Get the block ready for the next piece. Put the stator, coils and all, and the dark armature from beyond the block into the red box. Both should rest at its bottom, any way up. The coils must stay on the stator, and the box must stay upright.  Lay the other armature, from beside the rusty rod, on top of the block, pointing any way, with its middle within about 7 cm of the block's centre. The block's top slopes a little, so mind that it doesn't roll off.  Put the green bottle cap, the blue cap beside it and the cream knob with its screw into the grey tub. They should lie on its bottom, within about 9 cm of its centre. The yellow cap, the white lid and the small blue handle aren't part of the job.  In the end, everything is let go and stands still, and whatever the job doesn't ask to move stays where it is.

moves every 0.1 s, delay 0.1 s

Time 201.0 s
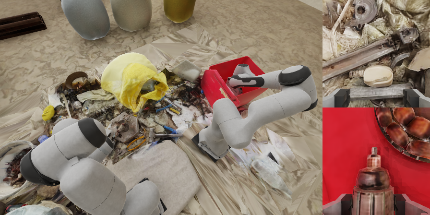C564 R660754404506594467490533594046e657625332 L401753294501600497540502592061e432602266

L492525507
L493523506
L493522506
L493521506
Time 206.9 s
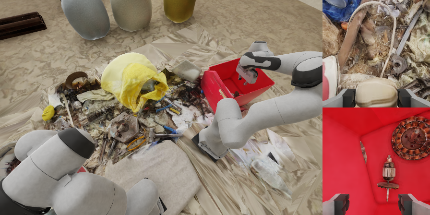C564 R659703404505594466492534594060e643597317 L364730285494600497547506588046e431592252

R503456496 L471474494501507502500
R503452497 L469473494501507502500
R504459498e484484487 L472475494501506502500
R505457498e483484488 L472475494501506502500
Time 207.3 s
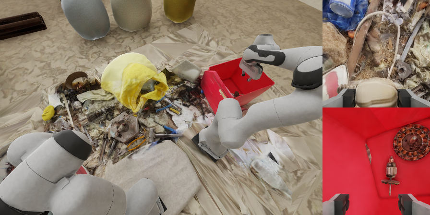C564 R659691403505594466491534593060e639592314 L358727284493600497549506587046e429591250

R505454499 L471474494501506503500
R506449501 L469473493501507503500
R508456502 L473475494500506502500
R508454502 L470474493500507502500
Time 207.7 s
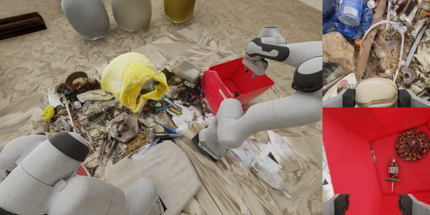C564 R658680403505594466491535593060e635588311 L352724282492600498551506586046e428591248

R508452502 L466472492500507503500
R507454501 L467472492500507503500
R508465502 L461470489500507503500
R508478501 L457469488500508503500
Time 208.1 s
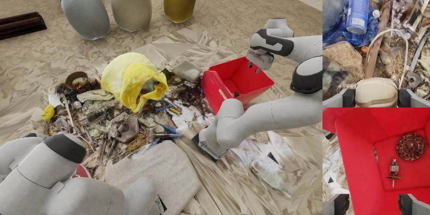C564 R658669403505594466491535593060e632586309 L344720280491600498553506584046e427591246

R508487501 L452468486500508503500
R507491501 L448469485500508504500
R507491501 L447472484500509504500
R507491501 L446475484500509504500
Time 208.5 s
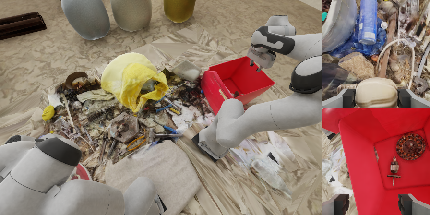C564 R658668403506594466491535593060e630585309 L332712276489599499557507582046e424592244

R507492501 L445480484499509504500
R505493501 L445483485499508504500
R502496501 L444485485500508503500
L444486484500508503500
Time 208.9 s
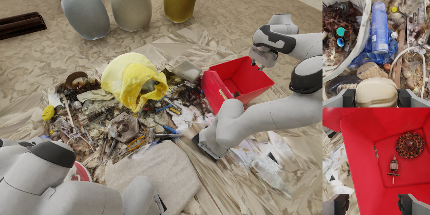C564 R660666403506594467491534594060e629585309 L319708271487599499561509579046e420595242

L443488483500508503500
L443489482500507503500
R500502500 L443491481501507503500
R500502500 L443492481501507503500
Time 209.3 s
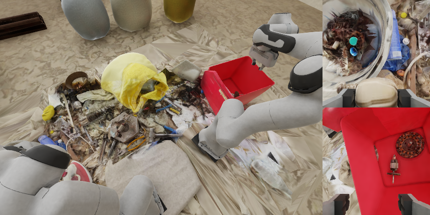C564 R660665403507594467491534594060e629584309 L306707265485599498564511576046e414600240

R500502500 L443493480501507503500
R500502500 L443493480502507503500
R500502500 L443494480502507503500
R500502500 L442494479502507504500
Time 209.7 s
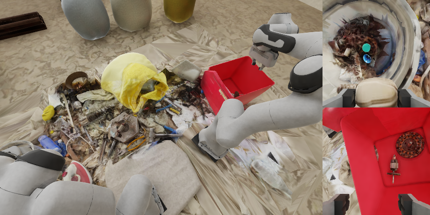C564 R660665403507594467491534594060e629584309 L293707258483599498568513572046e407608238

R500502500 L442496479503507504500
R500502500 L442498479503507504500
R500502500 L445505480503507504500
R500502500 L448512481503507504500
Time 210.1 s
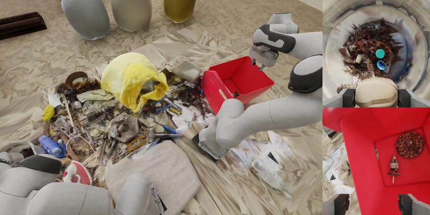C564 R660665403507594467491534594060e629584309 L280710252482598499571514569046e400618235

R500502500 L457522485503505503500
R500502500 L464530489503504503500
R500502500 L473534493503503503500
L478535495503503503500
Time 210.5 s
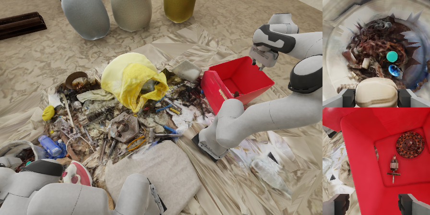C564 R660666403507594467491534594060e629584309 L273722249482598499573514567046e394631233

L481532496503502504500
L482529495503502504500
L482523494504502505500
L483519492504502505500
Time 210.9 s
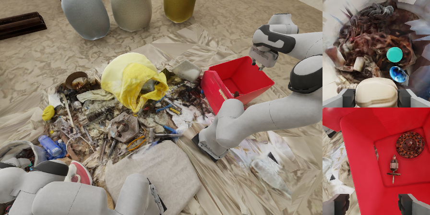C564 R660666403507594467491534594060e629584309 L273736249484599498573513567046e391642233

L483514491504502506500
L483509491504502506500
L483504491504502505500
L484500492504502505500
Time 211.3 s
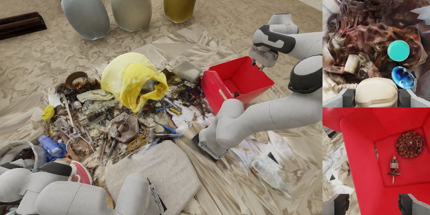C564 R660666403507594467491534594060e629584309 L273744249483599499573514567046e391648233

L484498492504502505500
L484496492504501505500
L484496492503501505500
L484494493503502505500
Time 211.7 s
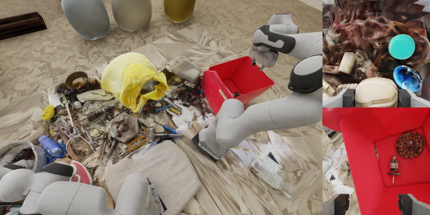C564 R660666403507594467491534594060e629584309 L274748248483599499573513567046e390651233

L484494493503502505500
L483495493503502505500
L484495493503501505500
L485495493503501505500
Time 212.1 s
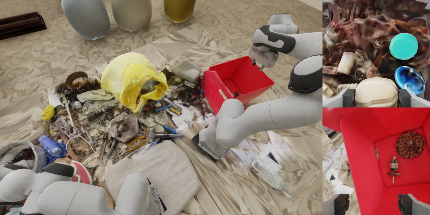C564 R660666403507594467491534594060e629584309 L273748248483599499573514567046e390653232

L486494493503501505500
L486494493503501505500
L486494493503501505500
L486494493503501505500
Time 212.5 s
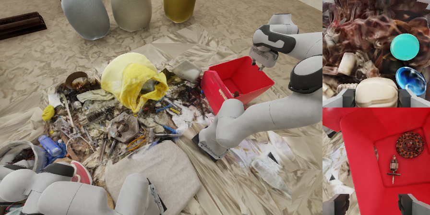C564 R660666403506594467491534594060e629584309 L273748248482598499573514567046e390653232

L488494494503502504500
L491494496503501503500
L495494499
L498495501
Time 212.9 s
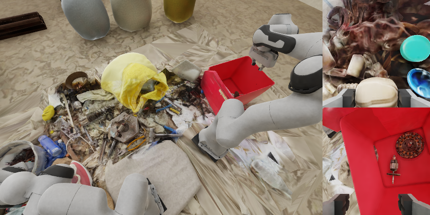C564 R660666403506594467491534594060e629584309 L269748245478598502573515567046e390655230

L500496503
L501498503
L502499502
L502499501
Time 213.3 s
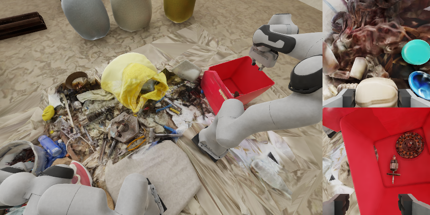C564 R660666403506594467491534594060e629584309 L269747246478597503573515567046e390655230

L502499500
L502500500
L502500500
L502499499
L502500499
L502500499
L502499499
L502499499
L502500499
L502500499
L502499499
L501499499
L501498500
hold
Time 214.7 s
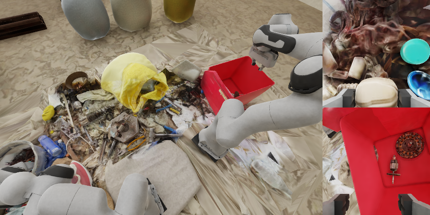C564 R660666403506594467491534594060e629584309 L269747246478598502573515566046e390655230

hold
hold
hold
hold
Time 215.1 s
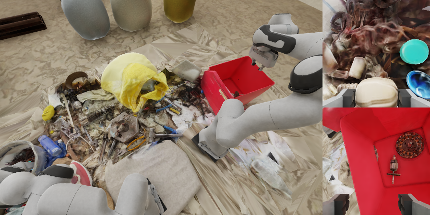C564 R660666403506594467491534594060e629584309 L269747246478598502573515566046e390654230

hold
hold
L500500500500500500514
L500500500500500500510
L500500500500500500506
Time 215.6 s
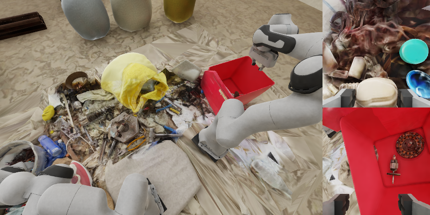C564 R660666403506594467491534594060e629584309 L270747246478598502573515566058e390654230

hold
hold
hold
hold
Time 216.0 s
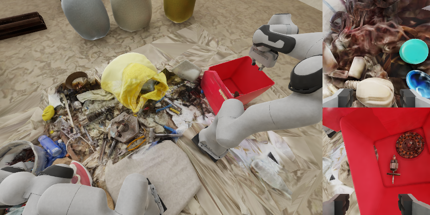C564 R660666403506594467491534594060e629584309 L270747246478598502573515566054e390654230

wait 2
L500499500
L499489501
L498479503
L498462504
L499449505
L501436502
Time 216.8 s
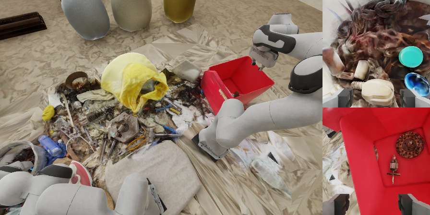C564 R660666403506594467491534594060e629584309 L268739248477597503573515566054e390648231

L504429499
L507427496
L508428494
L509440494
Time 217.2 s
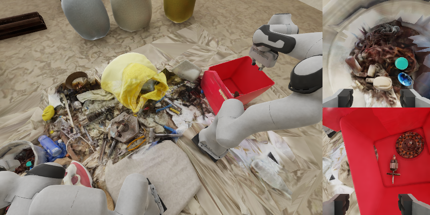C564 R660666403506594467491534594060e629584309 L267716248477597503573515567054e392635231

L508452495
L506474497
L504491498
L502503499
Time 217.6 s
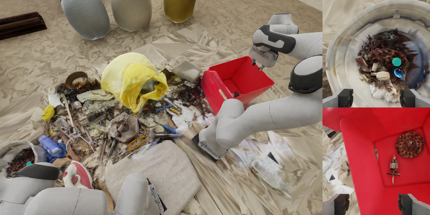C564 R660666403506594467491534594060e629584309 L269702246478598503573514567054e395625230

L501507499
L500505500
L498503500
L497501500
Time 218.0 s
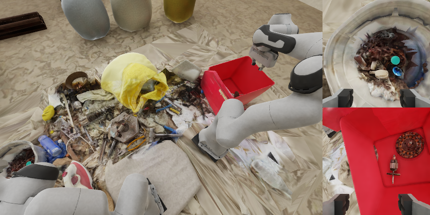C564 R660666403506594467491534594060e629584309 L270704246480598503573513567054e395624230

L497501499
L497501499
L497501499
L497501499
L497501499
L498501500
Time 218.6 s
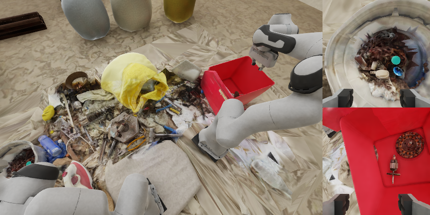C564 R660666403506594467491534594060e629584309 L270704246479598502573514566054e395624230

L498502500
L498502500
L499501500
hold
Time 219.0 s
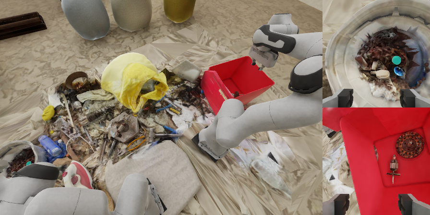C564 R660666403506594467491534594060e629584309 L270704246478598502573515566054e395624230

hold
hold
hold
hold
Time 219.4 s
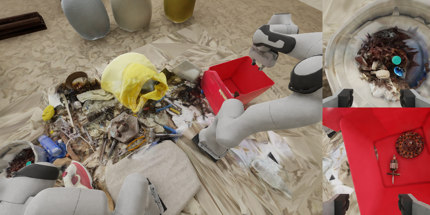C564 R660666403506594467491534594060e629584309 L270704246478598502573515566054e395624230

hold
hold
hold
hold
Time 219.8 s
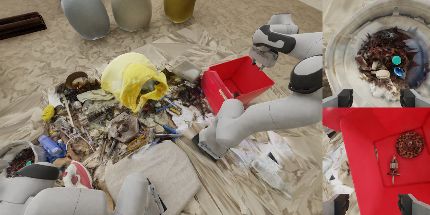C564 R660666403506594467491534594060e629584309 L270704246478598502573515566054e395624230

hold
hold
hold
hold
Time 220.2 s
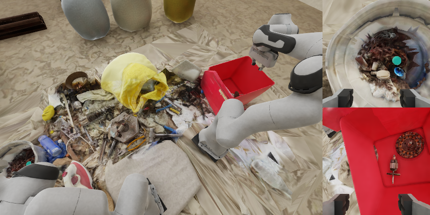C564 R660666403506594467491534594060e629584309 L269704246478598502573515566054e395624230

done
